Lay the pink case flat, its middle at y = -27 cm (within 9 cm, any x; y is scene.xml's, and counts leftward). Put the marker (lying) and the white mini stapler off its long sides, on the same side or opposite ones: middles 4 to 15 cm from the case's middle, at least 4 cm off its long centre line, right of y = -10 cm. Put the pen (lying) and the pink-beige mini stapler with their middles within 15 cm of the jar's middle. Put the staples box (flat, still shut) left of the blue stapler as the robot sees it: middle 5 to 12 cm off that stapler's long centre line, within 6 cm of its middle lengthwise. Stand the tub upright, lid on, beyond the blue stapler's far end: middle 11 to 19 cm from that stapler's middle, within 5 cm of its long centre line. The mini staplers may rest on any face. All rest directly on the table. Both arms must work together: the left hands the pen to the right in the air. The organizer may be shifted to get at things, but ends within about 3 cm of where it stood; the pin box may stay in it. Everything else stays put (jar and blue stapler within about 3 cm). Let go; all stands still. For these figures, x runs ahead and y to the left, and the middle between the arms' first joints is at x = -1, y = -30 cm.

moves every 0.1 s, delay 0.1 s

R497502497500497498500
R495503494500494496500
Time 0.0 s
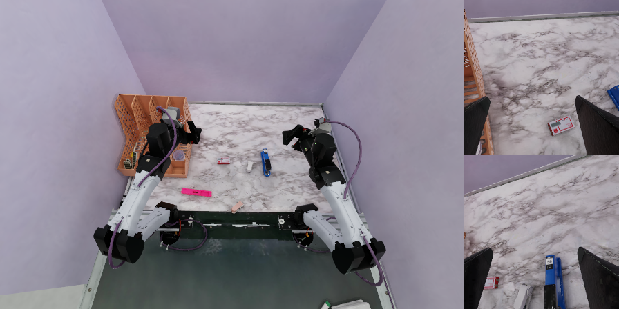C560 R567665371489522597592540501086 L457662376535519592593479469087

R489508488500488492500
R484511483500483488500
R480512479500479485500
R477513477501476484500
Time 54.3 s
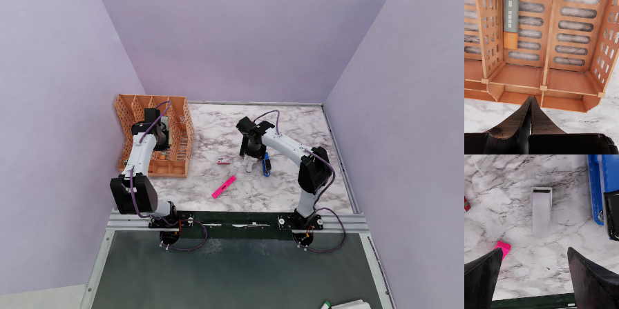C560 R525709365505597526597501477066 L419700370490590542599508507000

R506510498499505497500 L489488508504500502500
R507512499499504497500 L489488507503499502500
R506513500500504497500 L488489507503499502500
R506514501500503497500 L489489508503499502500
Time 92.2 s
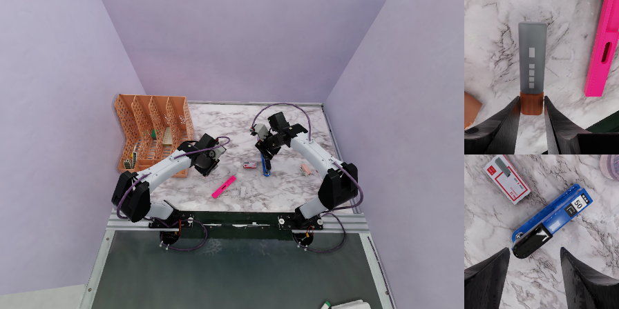C560 R543701368466589530561496579051 L471716347524594523573498432023

R511483501502519504500 L512531499
R509485500502517504500 L510527498
R509484500502516504500 L507523498
R509485500503516504500 L505520499
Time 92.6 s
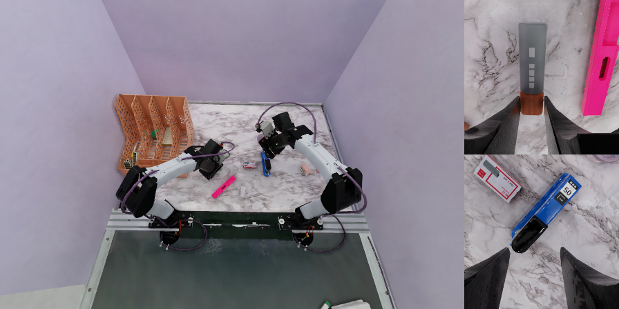C560 R547699368469588536572497569051 L475724346525594523571498430023

R509485500503515504500 L502518499
R508485501503515503500 L500518497
R507485501503514503500 L500517496
R504487501502511503500 L499514496
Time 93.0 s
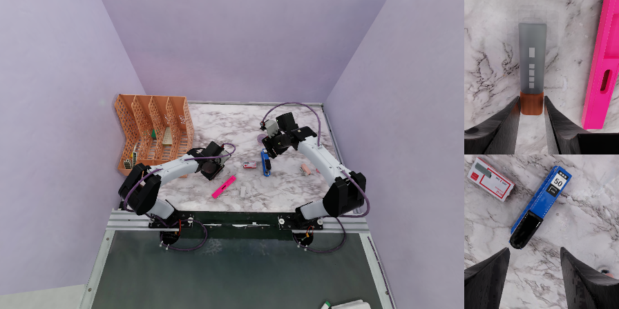C560 R550697368472587541580498561051 L476728347526594524571498430023

R505487501503511503500 L499513496
R507486501503511503500 L498514496
R506486500503510503500 L497513495
R504487501503508503500 L496512494
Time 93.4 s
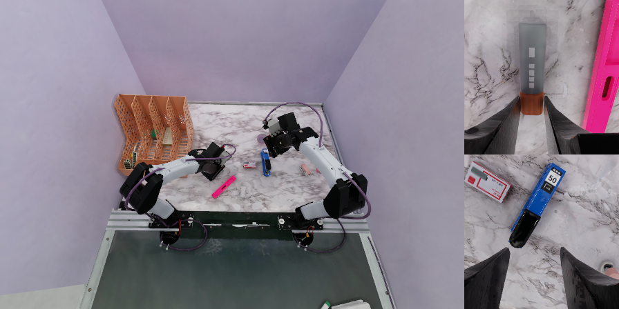C560 R552696368474586543584499554051 L477730347526593524571498430023

R501489500502506502500 L497509494
R500491500502505502500 L497508494
R500491500502504502500 L496508494
R499491500502504502500 L496508493
